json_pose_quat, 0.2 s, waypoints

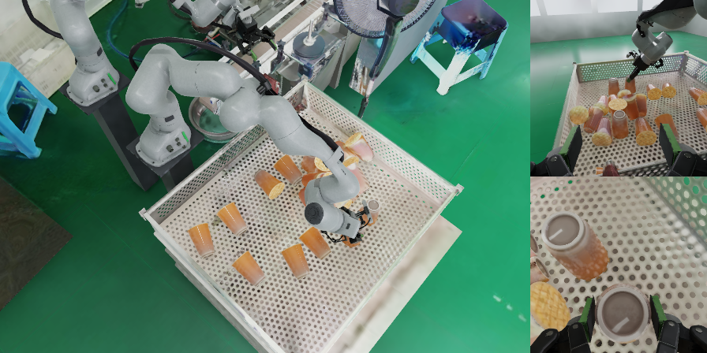R 203 -996 -94, 50 -34 -80, -56 -83 0, 64. L 429 -340 206, -24 -95 -18, -97 24 0, 88. Camera -459 -1096 1399, 36 30 -88, 65 -76 0
{"right": {"position": [0.203, -0.996, -0.094], "rotation": [0.093, 0.906, -0.277, 0.306], "gripper": 0.064}, "left": {"position": [0.429, -0.340, 0.206], "rotation": [0.506, 0.473, -0.604, 0.394], "gripper": 0.088}}

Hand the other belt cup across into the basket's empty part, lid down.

{"right": {"position": [0.200, -0.997, -0.099], "rotation": [0.095, 0.904, -0.281, 0.309], "gripper": 0.088}, "left": {"gripper": 0.087}}
